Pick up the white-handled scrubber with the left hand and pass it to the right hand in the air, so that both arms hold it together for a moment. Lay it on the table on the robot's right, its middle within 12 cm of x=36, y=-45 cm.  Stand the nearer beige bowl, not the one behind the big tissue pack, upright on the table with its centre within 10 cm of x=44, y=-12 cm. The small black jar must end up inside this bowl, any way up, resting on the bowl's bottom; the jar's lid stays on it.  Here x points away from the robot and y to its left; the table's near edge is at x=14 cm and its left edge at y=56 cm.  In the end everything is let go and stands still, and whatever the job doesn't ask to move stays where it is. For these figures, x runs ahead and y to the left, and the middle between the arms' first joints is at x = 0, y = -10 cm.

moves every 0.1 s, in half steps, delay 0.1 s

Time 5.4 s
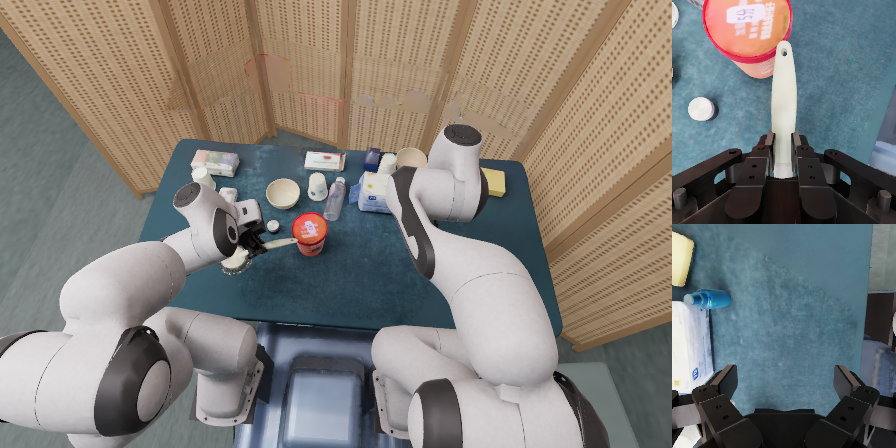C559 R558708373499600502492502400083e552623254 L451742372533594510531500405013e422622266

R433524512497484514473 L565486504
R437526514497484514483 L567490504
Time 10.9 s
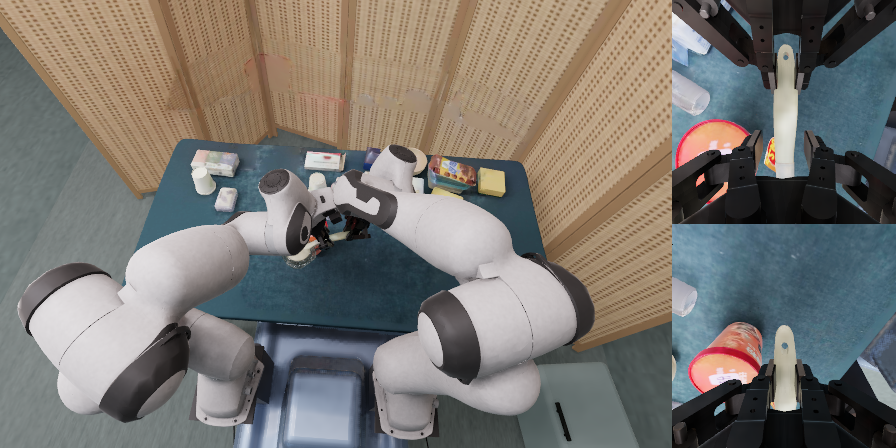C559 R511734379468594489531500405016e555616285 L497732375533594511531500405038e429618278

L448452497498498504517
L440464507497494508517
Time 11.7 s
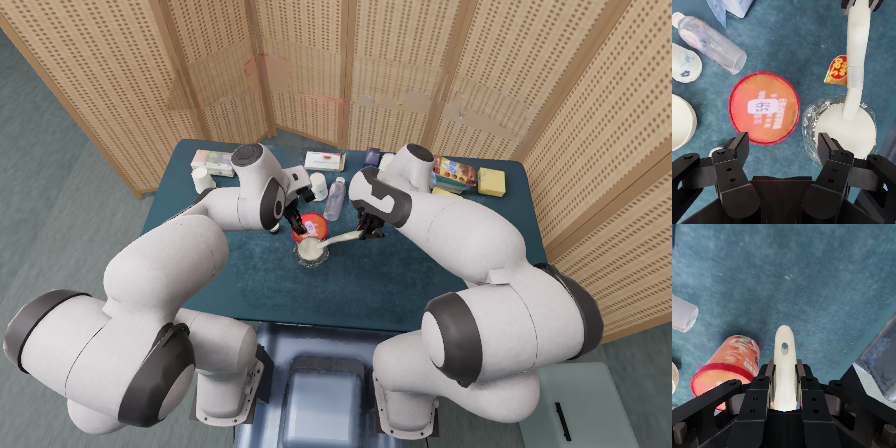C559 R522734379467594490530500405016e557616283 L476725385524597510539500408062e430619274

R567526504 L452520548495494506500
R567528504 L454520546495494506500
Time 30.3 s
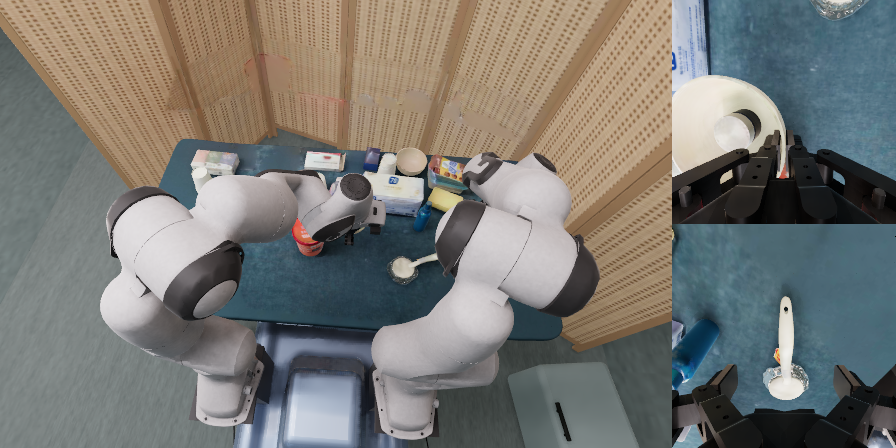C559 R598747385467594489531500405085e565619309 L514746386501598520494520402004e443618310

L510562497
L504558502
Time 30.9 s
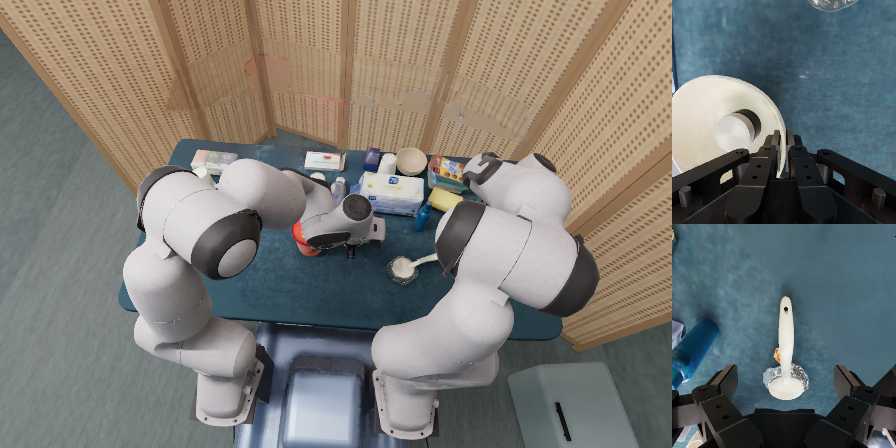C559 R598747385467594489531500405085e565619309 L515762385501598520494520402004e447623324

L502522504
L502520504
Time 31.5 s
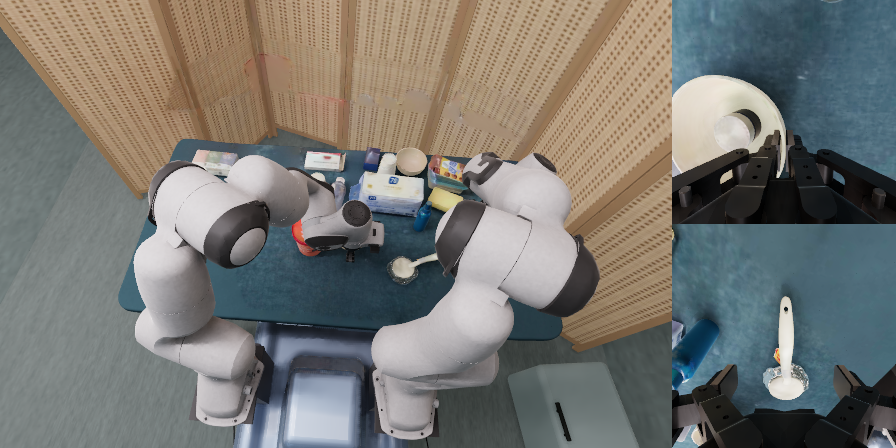C559 R598747385467594489531500405085e565619309 L515769385501598520494520402004e449626330

L504514504
L504514504
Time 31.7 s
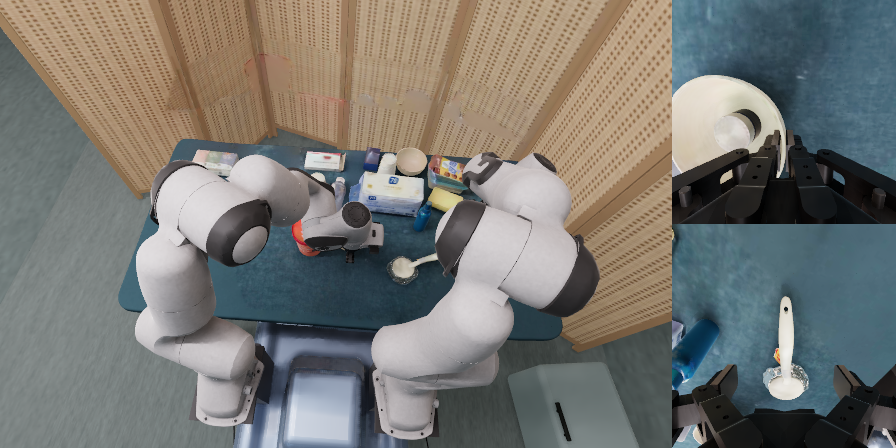C559 R598747385467594489531500405085e565619309 L515770385501598520494520402004e450626331

L502508502
hold
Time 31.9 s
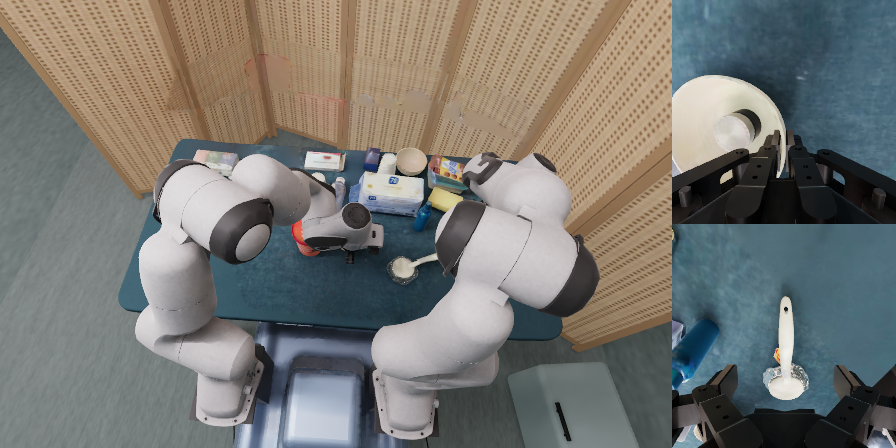C559 R598747385467594489531500405085e565619309 L515772385501598520494520402004e450627332

hold
hold
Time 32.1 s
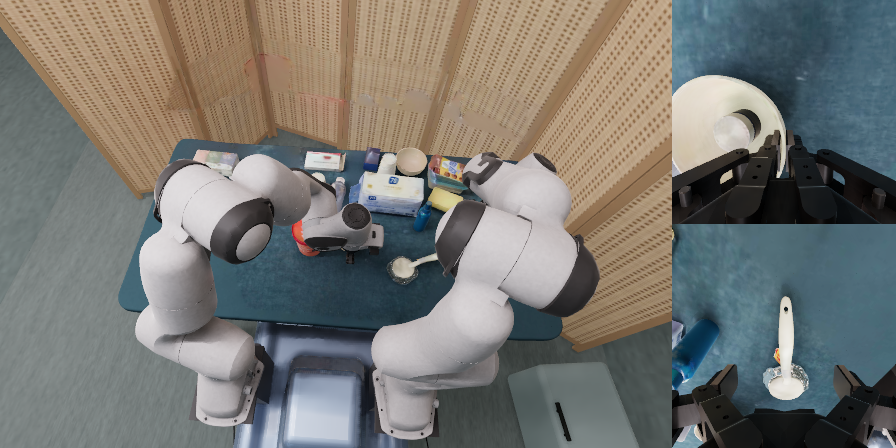C559 R598747385467594489531500405085e565619309 L515772385501598520494520402004e450627332

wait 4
L502500500500500500531
L502498500500500500531
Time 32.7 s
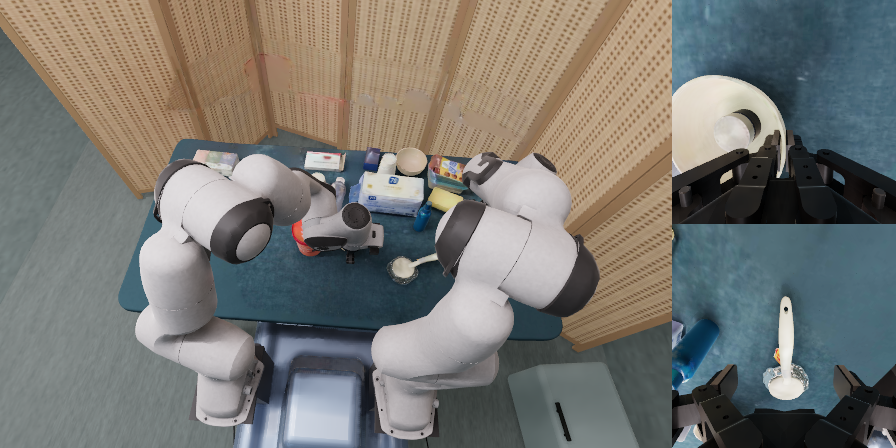C559 R598747385467594489531500405085e565619309 L515772385501598521494521402005e450627332

L502498500500500500529
L500500500500500500520
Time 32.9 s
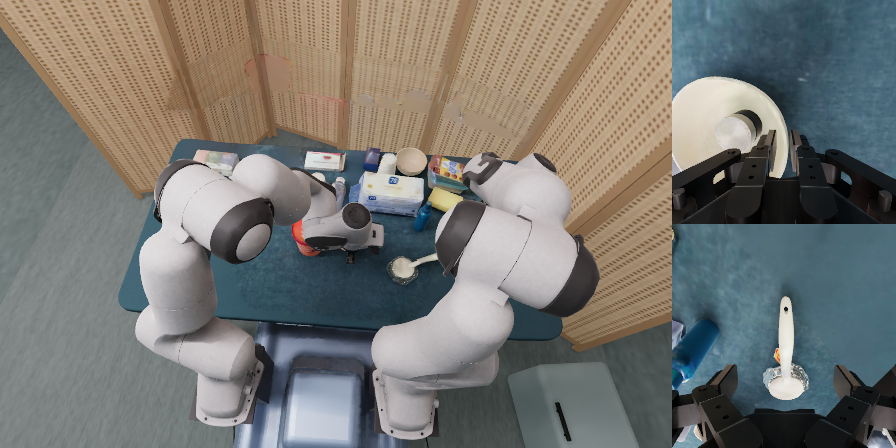C559 R598747385467594489531500405085e565619309 L515772385501598521494521402015e450627332

L499470492500500500512
L499442486
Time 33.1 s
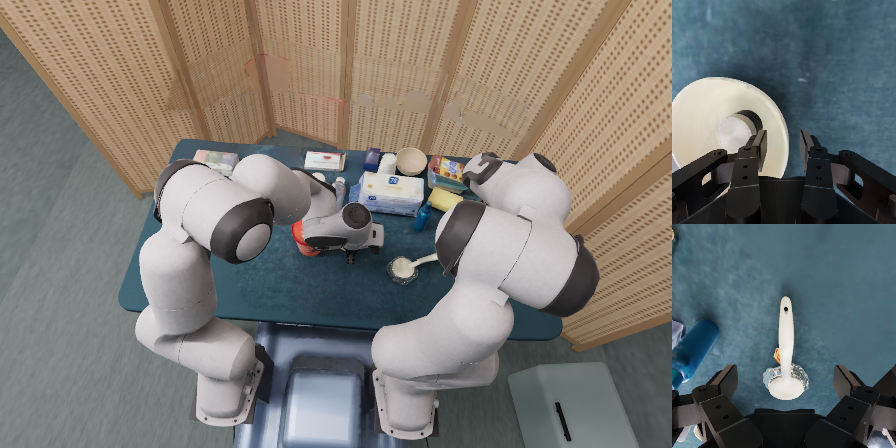C559 R598747385467594489531500405085e565619309 L516771385502598521494521402033e450627331

L494404482500500502540
L492390483500500502540
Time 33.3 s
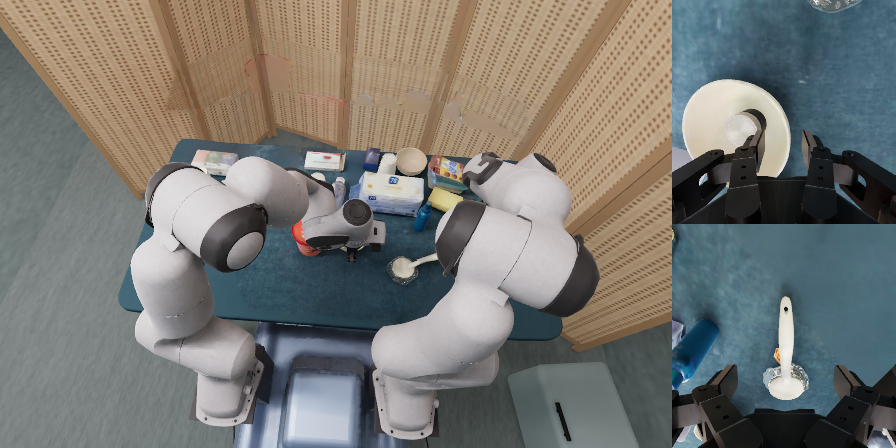C559 R598747385467594489531500405085e565619309 L516764384502598521494521402036e448624325

L495400488498500502540
L495414492498500502539
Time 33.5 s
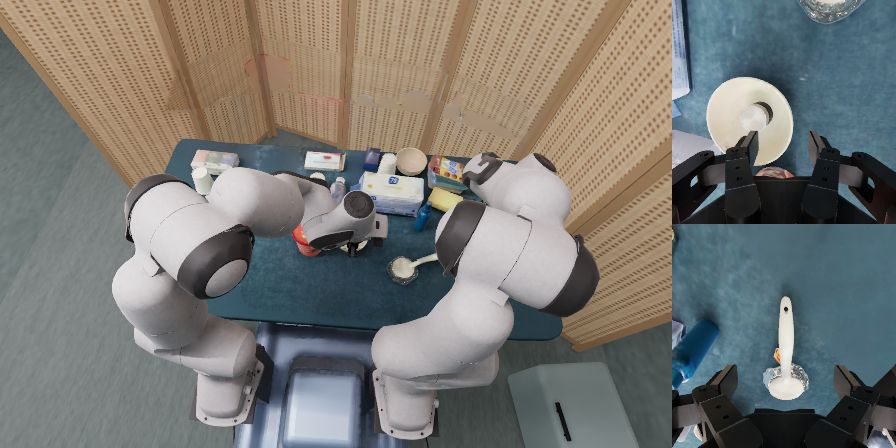C559 R598747385467594489531500405085e565619309 L516752383502598522494522403050e445619314

L496460496498500500531
L498490498498500500523
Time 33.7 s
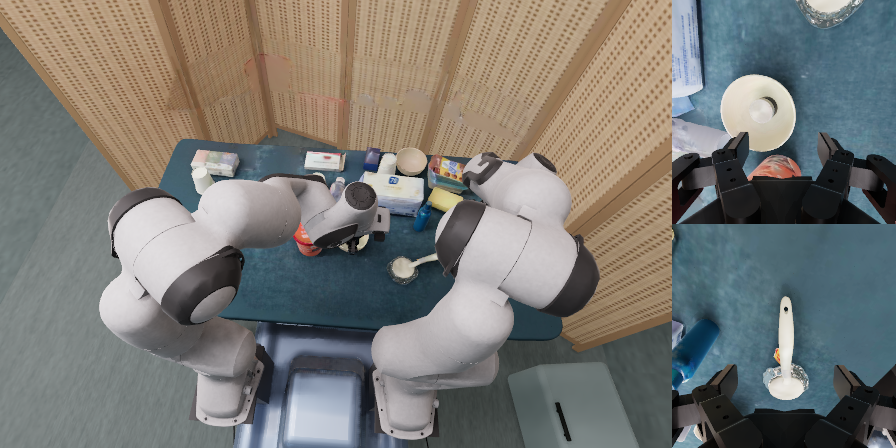C559 R598747385467594489531500405085e565619309 L516744383501598522494522403066e443618307

L498510496498500500515
L500504498498500500507
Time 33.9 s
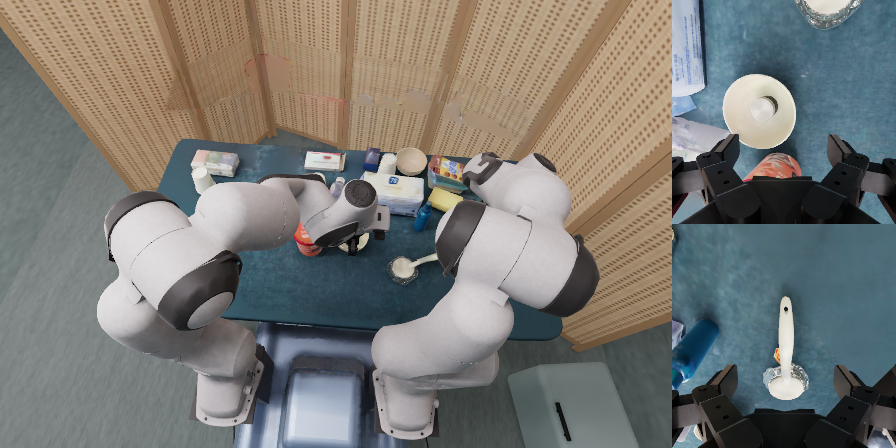C559 R598747385467594489531500405085e565619309 L515744383501598521494521402082e443617306

hold
hold
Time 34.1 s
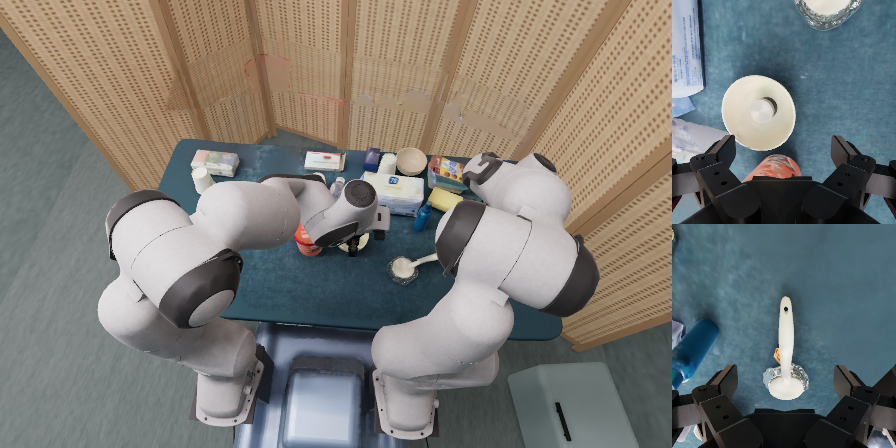C559 R598747385467594489531500405085e565619309 L516744383501598521494521402085e443618306

hold
hold
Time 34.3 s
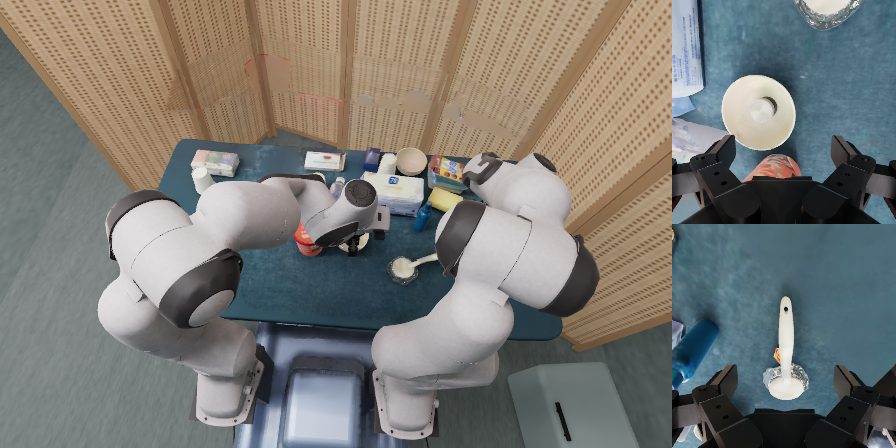C559 R598747385467594489531500405085e565619309 L516744383501598521494521402085e443618306

hold
hold
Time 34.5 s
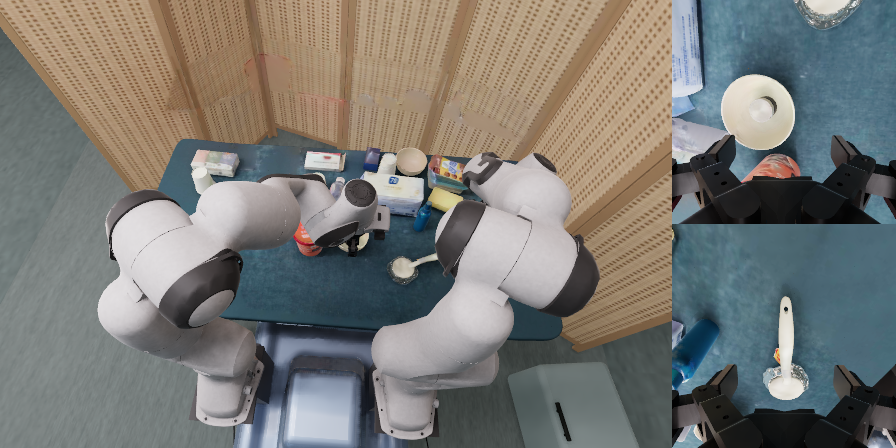C559 R598747385467594489531500405085e565619309 L515744383501598520494520402085e443617306

hold
hold
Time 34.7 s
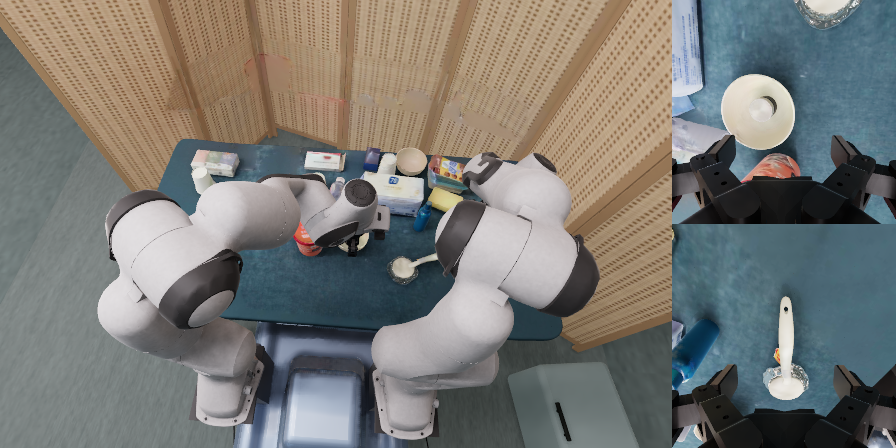C559 R598747385467594489531500405085e565619309 L515744383501598520494520402085e443617306

hold
hold
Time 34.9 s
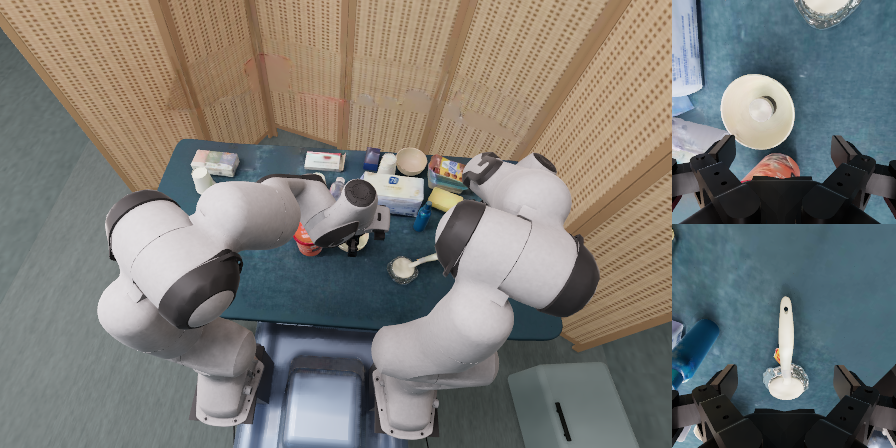C559 R598747385467594489531500405085e565619309 L515744383501598520494520402085e443617306

hold
hold
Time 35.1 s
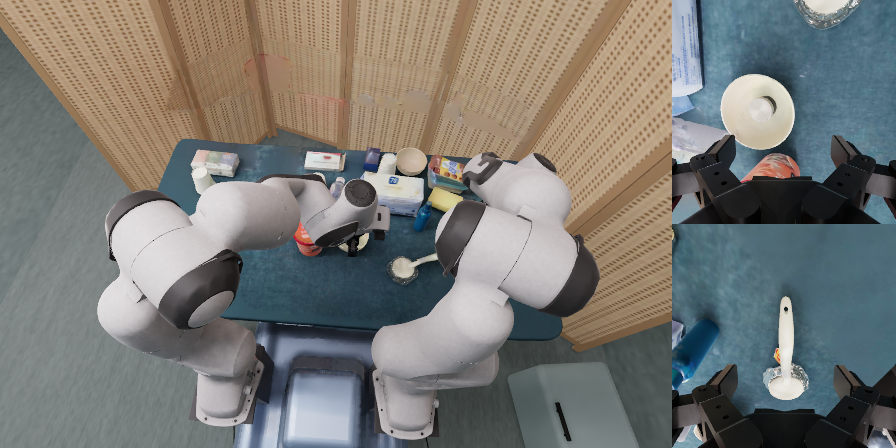C559 R598747385467594489531500405085e565619309 L515744382501598520494520402085e443617306

hold
hold
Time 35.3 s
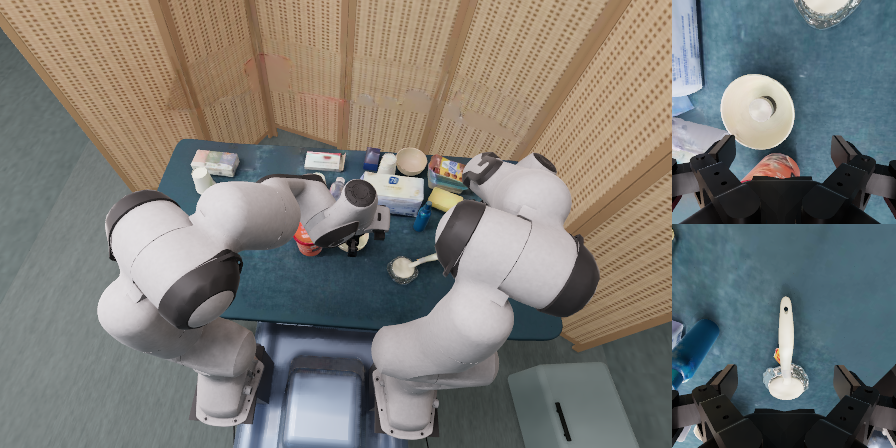C559 R598747385467594489531500405085e565619309 L515744382501598520494520402085e443617306

done
